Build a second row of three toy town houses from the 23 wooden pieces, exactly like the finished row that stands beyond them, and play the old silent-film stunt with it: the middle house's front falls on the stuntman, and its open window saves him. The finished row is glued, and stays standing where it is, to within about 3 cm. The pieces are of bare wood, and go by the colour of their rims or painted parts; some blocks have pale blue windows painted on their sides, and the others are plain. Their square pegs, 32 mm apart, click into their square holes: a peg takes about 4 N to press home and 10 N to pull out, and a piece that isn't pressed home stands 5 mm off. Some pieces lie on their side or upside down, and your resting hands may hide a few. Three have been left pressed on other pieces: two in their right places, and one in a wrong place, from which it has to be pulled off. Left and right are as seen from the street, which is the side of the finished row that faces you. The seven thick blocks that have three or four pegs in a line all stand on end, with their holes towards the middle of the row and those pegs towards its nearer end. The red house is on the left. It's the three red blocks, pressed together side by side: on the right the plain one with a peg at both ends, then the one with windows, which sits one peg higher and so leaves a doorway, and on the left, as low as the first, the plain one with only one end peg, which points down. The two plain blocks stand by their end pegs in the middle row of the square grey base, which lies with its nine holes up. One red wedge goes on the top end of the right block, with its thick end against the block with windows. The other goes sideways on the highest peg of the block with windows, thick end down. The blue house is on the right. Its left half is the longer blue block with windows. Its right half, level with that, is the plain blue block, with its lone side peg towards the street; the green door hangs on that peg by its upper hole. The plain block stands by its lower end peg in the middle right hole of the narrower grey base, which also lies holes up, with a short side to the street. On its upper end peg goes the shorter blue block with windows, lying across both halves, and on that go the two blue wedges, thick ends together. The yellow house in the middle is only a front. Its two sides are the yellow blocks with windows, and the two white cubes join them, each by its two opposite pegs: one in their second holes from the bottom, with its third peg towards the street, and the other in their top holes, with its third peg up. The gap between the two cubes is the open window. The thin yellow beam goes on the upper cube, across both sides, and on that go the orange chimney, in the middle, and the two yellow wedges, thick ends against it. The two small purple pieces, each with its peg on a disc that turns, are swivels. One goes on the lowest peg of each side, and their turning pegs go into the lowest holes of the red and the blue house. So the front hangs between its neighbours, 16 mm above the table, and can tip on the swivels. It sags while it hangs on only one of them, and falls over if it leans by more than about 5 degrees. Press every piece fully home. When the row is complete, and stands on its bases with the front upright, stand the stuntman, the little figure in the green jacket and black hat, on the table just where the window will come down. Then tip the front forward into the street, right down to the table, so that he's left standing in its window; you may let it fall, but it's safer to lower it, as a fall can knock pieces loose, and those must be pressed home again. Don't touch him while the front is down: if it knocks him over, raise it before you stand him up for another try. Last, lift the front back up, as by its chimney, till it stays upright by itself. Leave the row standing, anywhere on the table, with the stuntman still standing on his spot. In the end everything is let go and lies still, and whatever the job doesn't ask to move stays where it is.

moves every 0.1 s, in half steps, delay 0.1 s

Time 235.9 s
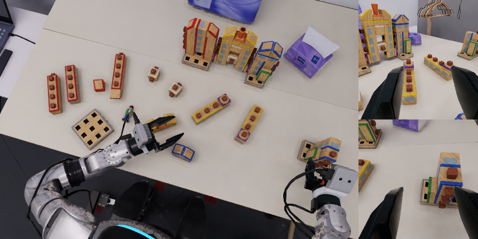C573 R589678278523550584596503472054e554661202 L498678301590496544544496410049e414671260

R448478503505474502500
R445476505507472501500
R436474505508466503500
R446480504507472501500
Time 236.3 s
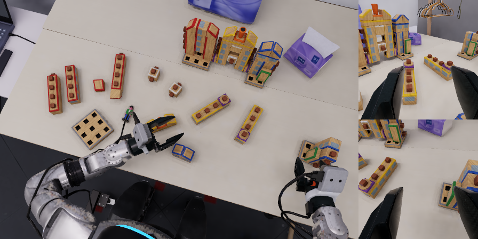C573 R578674279507547588599505490054e554660200 L498678301590496544544496410049e414671260

R443482506508472503500
R433486504508468503500
R445490502505474502500
R442496504505472502500
